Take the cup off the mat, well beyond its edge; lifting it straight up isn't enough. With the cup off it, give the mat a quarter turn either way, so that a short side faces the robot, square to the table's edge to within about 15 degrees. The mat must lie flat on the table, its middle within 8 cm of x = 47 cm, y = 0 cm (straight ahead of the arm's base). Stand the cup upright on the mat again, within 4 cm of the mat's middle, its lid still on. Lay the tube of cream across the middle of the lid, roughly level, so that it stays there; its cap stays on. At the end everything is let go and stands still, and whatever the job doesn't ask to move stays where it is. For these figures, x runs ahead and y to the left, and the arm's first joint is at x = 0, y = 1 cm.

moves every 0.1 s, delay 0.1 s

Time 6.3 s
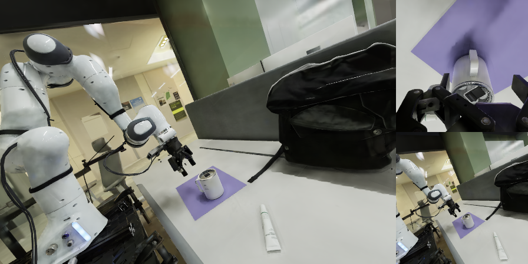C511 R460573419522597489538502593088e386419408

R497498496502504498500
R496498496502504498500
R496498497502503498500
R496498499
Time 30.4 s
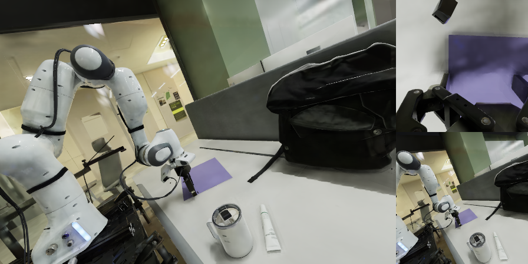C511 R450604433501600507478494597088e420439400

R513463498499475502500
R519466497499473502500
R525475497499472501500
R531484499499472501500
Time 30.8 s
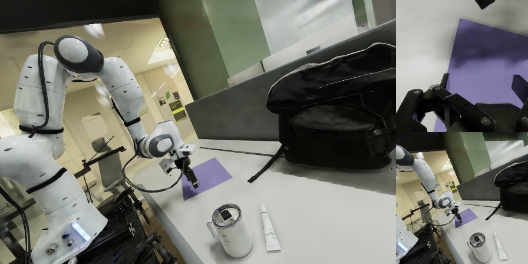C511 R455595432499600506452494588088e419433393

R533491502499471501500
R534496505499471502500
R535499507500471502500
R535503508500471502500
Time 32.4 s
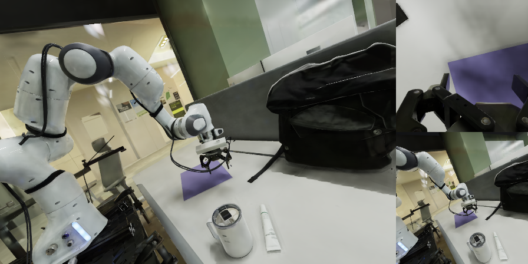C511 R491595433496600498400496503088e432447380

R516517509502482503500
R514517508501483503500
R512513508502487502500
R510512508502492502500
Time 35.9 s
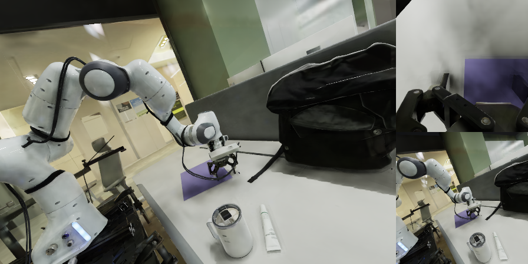C511 R493606436493600500402493482088e438458380

R470506491499505500500
R469507490499505500500
R469506490498505500500
R469508489498506500500
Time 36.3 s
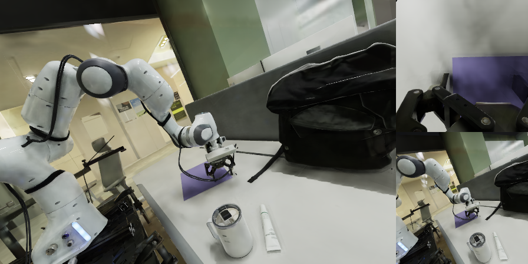C511 R489606436493600500401493485088e437456380

R469506489498506500500
R469505489498506500500
R468506489498505500500
R468505489498505500500
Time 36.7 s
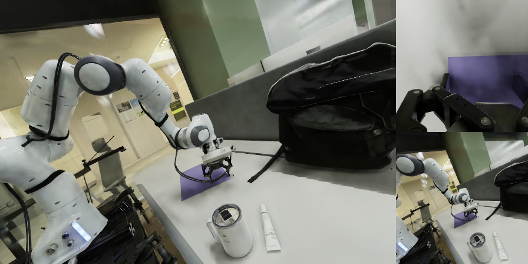C511 R485606435493600500401493489088e436454380

R469505489499506500500
R469504490499506500500
R469504490499506499500
R470501490498506499500
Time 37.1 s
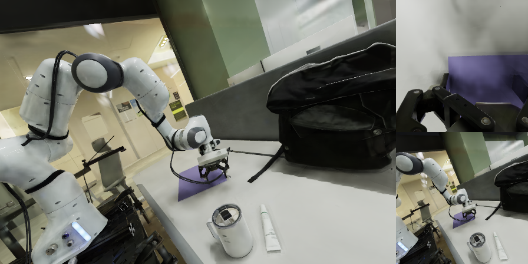C511 R481606435493600501400493493088e435452381

R469502490498505500500
R470501491498505500500
R472499491499505499500
R472501491499506499500
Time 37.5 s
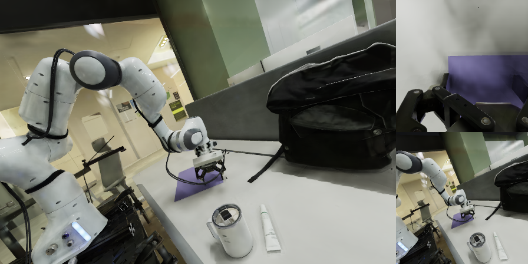C511 R476606435493600500400493496088e434450382

R473500492499506499500
R473499492499506499500
R473499492499506499500
R474501493499505499500
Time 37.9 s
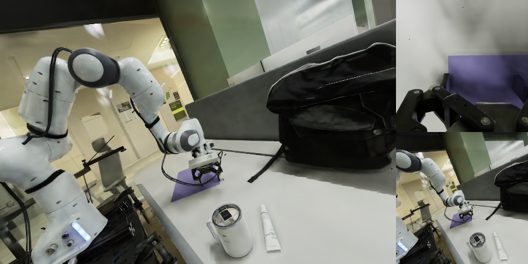C511 R472606434492600500400492501088e433449383

R474500493500505499500
R474501493500505499500
R473501493500506499500
R473502494499506499500
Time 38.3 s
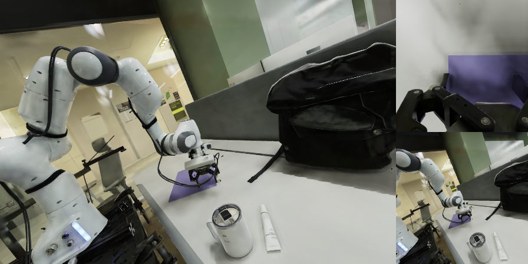C511 R467606434493600501400493505088e431447385

R472502494499506499500
R471503494499505499500
R471501494500505500500
R468503494500507500500e492492511
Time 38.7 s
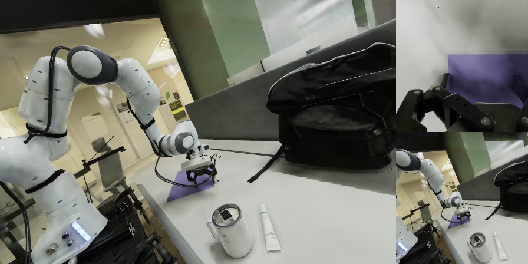C511 R465606435493600501401493507088e430446387

R465503495500507500500
R464504495499507500500
R466505495499506500500
R467506495500506501500
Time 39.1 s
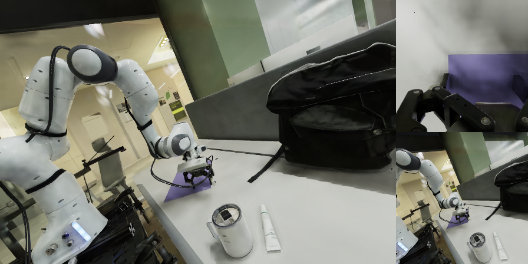C511 R461606435494600500401494511088e429445389

R465505495500507501500e494495511
R462507495500508501500
R461504495499507501500
R458506495500508501500e492495514
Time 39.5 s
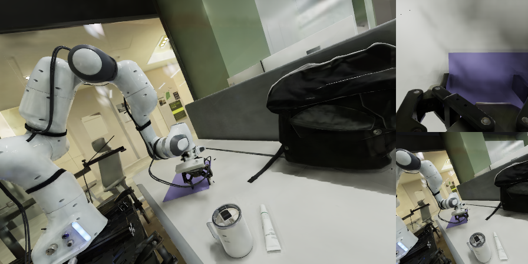C511 R460606435495600501401495513088e428444391

R459506495500508501500
R462507495499506502500
R467508494500505502500
R470505494500505502500
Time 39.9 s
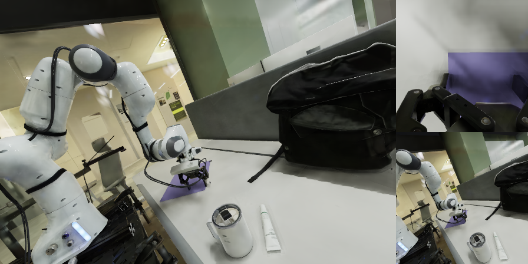C511 R454607436495600501402495519088e426443394

R470504495500504502500
R469501495500504502500
R469503495500504502500
R473503495500504502500
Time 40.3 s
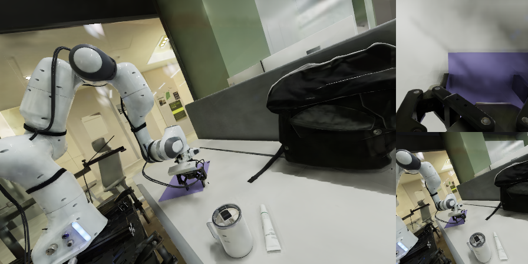C511 R451606436495600501402495520088e426443395

R477502495500503501500
R480499494500503501500
R481498494
R500500500500500500500
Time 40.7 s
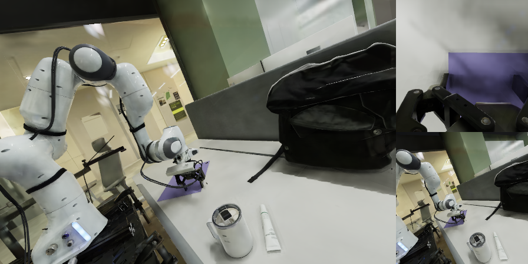C511 R450606436495600501402494521088e425442395

R500500500
hold
hold
R498500500
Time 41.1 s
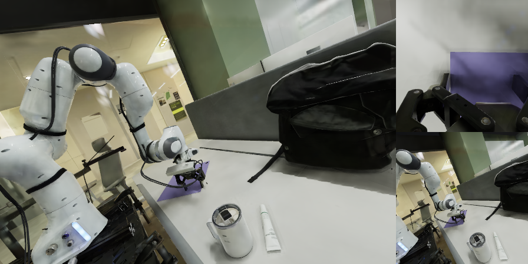C511 R450606436495600501402495521088e425442395

R498500500
R498500500
hold
hold
hold
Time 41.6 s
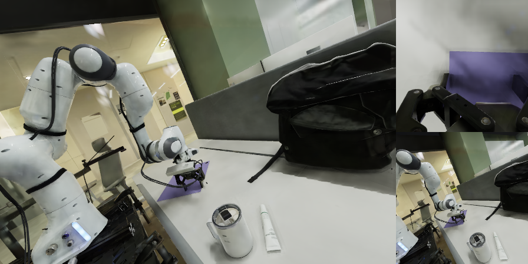C511 R450606437495600501402495520088e425442395

hold
hold
hold
hold
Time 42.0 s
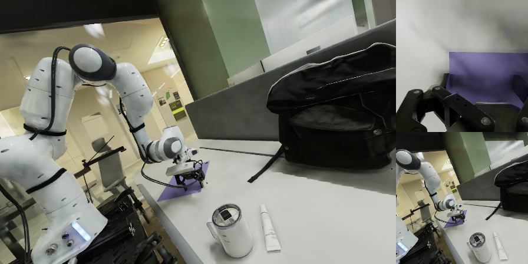C511 R450606437495600501402495521088e425442395

hold
R499485500
R498470501
R494459511
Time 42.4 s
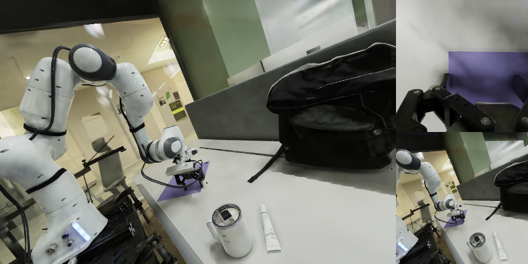C511 R450605438494600501403494521088e425441394

R489453518499500498500
R482461527498500497500
R476472533498500497500
R473483536498501498500
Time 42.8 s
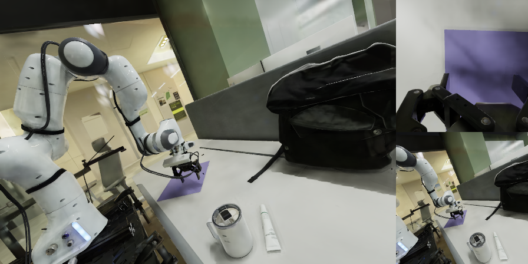C511 R447595447496600502402496521088e420436394

R473491538
R475494539498501498500
R479495540498501497500
R481496542498501497500
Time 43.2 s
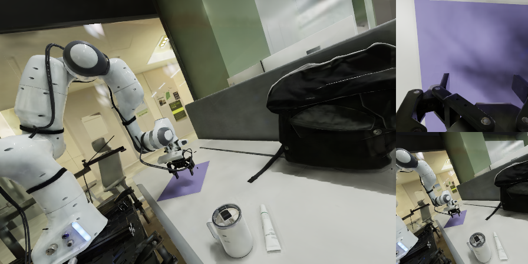C511 R438594460497600501402497521088e416435402

R482497542498501497500
R484499543498501497500
R484501543499501497500
R483503544
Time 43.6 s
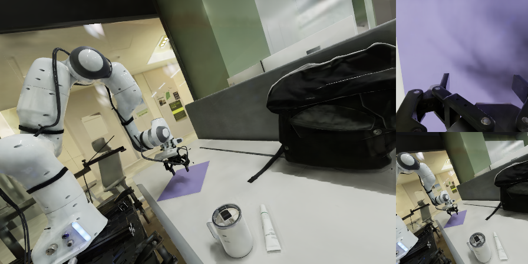C511 R433593471500600501402500521088e412435408

R483504544499501498500
R483504544
R483504545498501498500
R482504545498501498500e481513531
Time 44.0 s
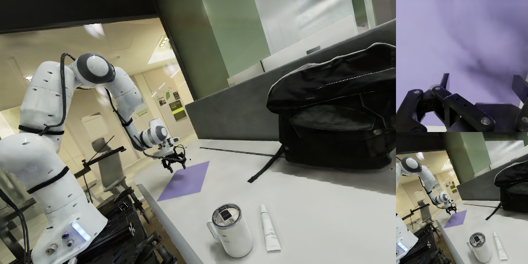C511 R427593483502600500402501521088e409438415

R480504546
R480504547499501498500
R481505547499501498500
R482507545499501497500
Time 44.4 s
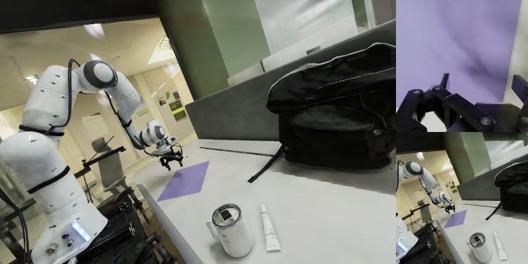C511 R420593496503600500402503521088e405441422

R484510542499501498500
R489510531
R492516525
R495519519
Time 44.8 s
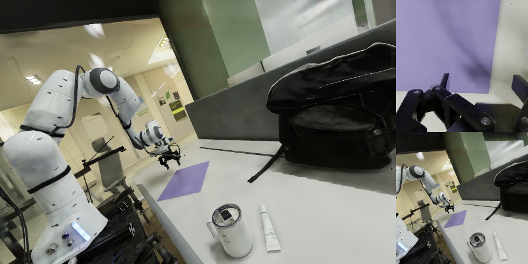C511 R416594506505600500402505522088e402445427

R496521516499501499500
R496518513
R496516511
R497514508
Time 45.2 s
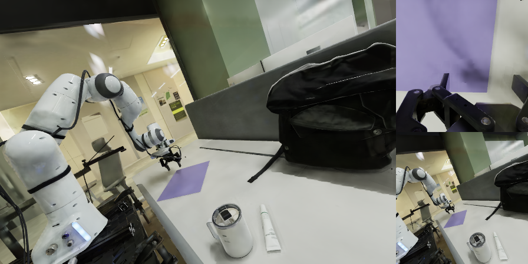C511 R415599509504600499403504522088e402450431

R499513507
R499512506
R499512506
R499512506
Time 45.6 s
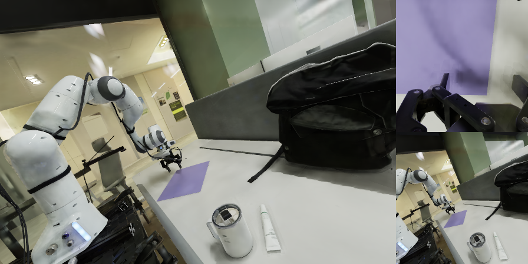C511 R415602510504600499403504523088e402452432

R499511506
R499508505
R499506505
R499504505
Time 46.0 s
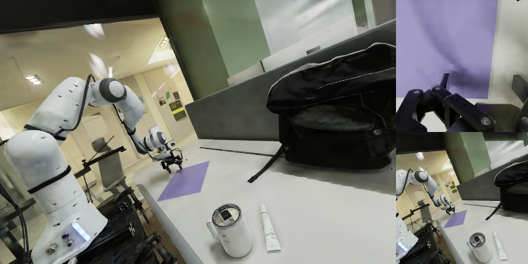C511 R415604510504600498403504523088e402454433

R499502505
R499502505
R499502505
R499502505
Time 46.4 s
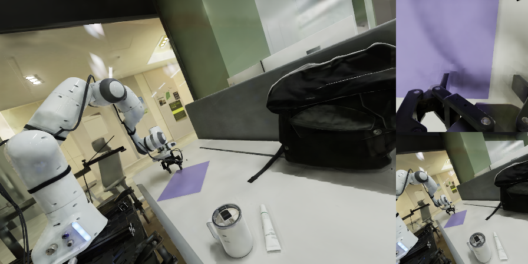C511 R415604510505600498403506522088e401454434

R498502504
R499501502
hold
hold
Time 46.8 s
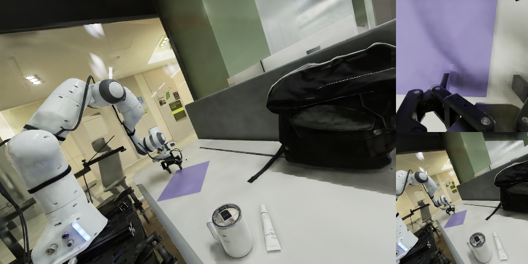C511 R414605511506600498403506523088e400454435

hold
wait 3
R499504500
R500510501
R502511501
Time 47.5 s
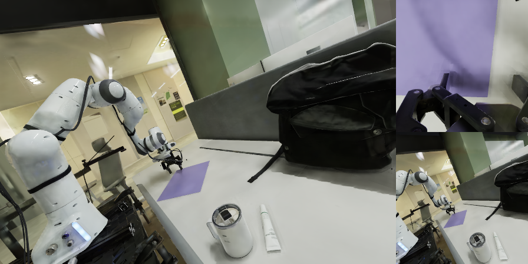C511 R414605511506600498403506523088e400455435

R505511501
R510508500
R513506499
R516506497
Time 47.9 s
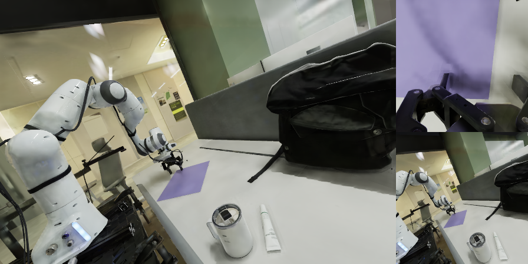C511 R415606511506600499403506523088e401456435

R519508496
R520510495
R520511495e510511499
R523511494499500500500
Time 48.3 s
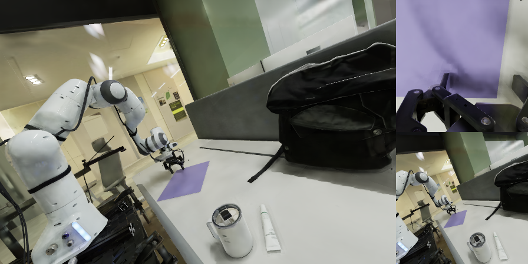C511 R419606511506600499403506523088e402456434

R524513493499502500500
R522511493
R521509492498503500500
R521511492498503501500
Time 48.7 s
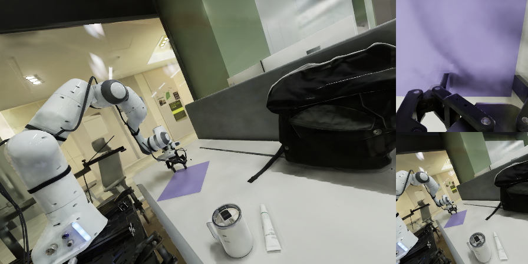C511 R424606510506600500404506526088e404457433

R521513491498503501500
R520511490498503501500
R520507490498503500500
R520504489497503500500
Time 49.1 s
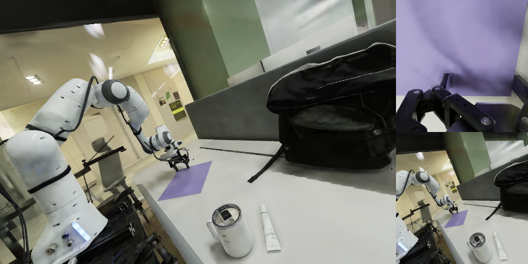C511 R429606509506600500405505531088e405457432

R519501489497503500500
R521500488497504500500e508501494
R525501487497505500500
R523503488498504501500
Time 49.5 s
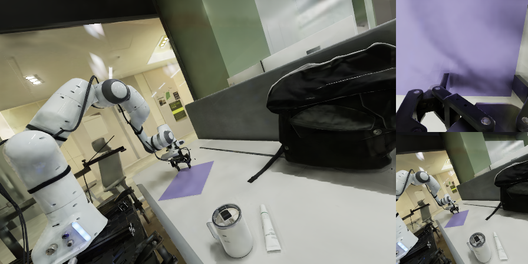C511 R433606508506600500406506534088e407457432

R519504491498504501500
R516505492498504501500
R515507492497504501500
R515508491497504501500
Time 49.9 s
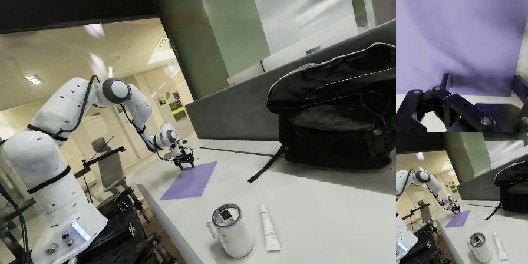C511 R438606506506600500408505538088e409458430

R516509490497504501500
R517508489498504500500
R518507488498504500500
R518506488497504500500
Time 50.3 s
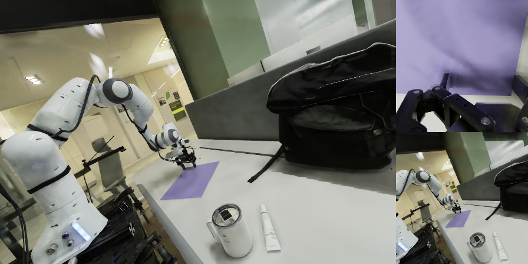C511 R442606505506600499409505542088e410458429

R518504488497504501500
R519506487497505501500e507506497
R522505485497505501500
R521507486498504500500
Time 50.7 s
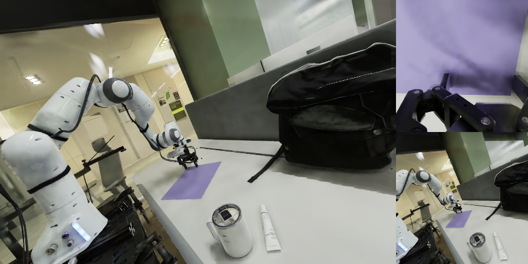C511 R446606503505600499411505546088e411458429

R518508487498504500500
R516509487498504501500
R518511486497504501500e509510497
R521512485497505501500
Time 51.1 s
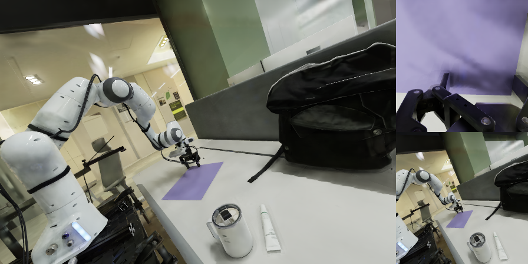C511 R449606501505600499413505549088e412459428

R521510484497504500500
R519512484498504501500
R517513484497504501500
R517514484497505501500
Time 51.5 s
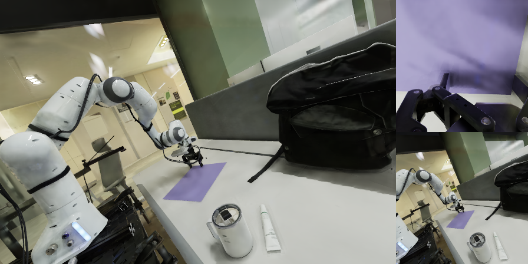C511 R454606499505600499415505553088e414459426

R517512484497505501500
R517513483497505501500
R518515482497505501500
R518516482497505500500
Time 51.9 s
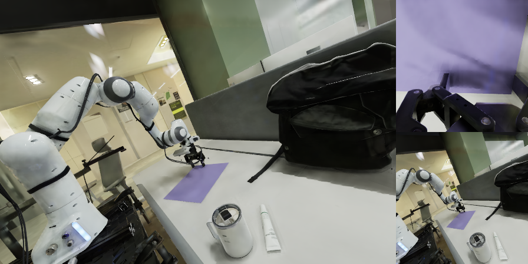C511 R458606497505600499418505556088e415459425

R517515481497505500500
R517513481497505501500
R517514480497505501500
R518516479497505501500
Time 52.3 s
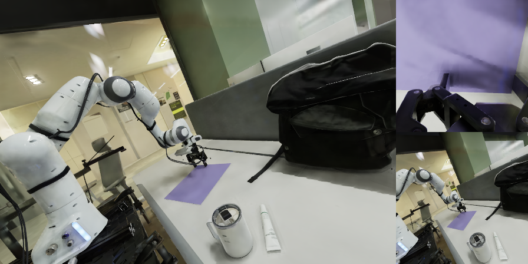C511 R462606495505600499420505559088e417460424

R517512479497505501500
R516514479497505501500
R516512479497505501500
R516513479497505501500
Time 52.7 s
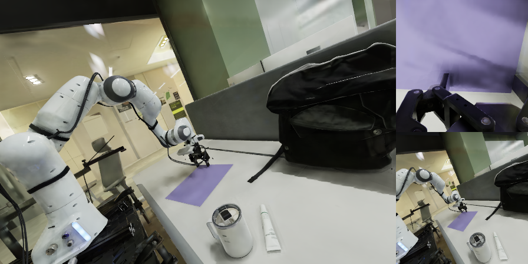C511 R466606492505600499422504563088e418460423

R515512479497506501500
R515510479497506501500
R515512479497506501500
R515510479496506500500
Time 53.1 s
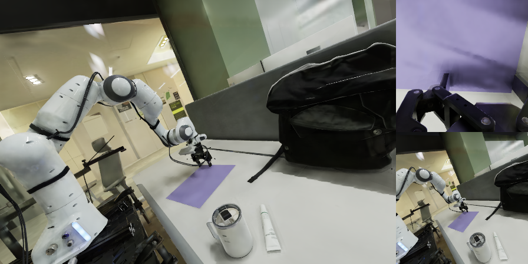C511 R470606489504600499425504566088e419460421

R514512479496506500500
R514510479496506501500
R513509478497506501500
R514510477497506501500
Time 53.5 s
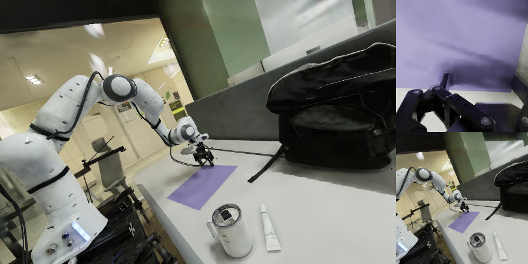C511 R473606486505600498428505569088e421460420

R514508477497506501500
R513506478497506501500
R512508478497506501500
R511509478497506501500
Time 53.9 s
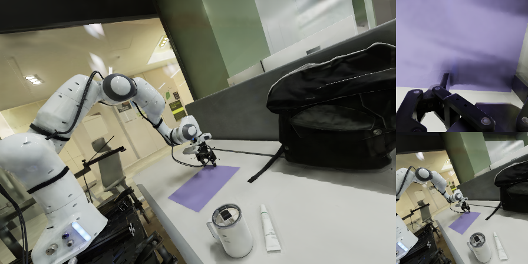C511 R477606482505600498431505572088e422460419

R511511478497506501500
R508512482497505501500
R507509482497505501500
R508508480497505501500e504504498
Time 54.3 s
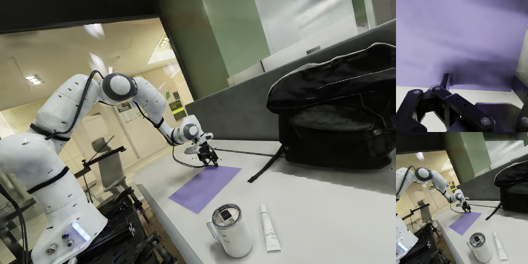C511 R479606480504600498433504574088e423460418

R509508479497505501500
R509505479497505501500
R508507480497504501500
R507506480497504501500
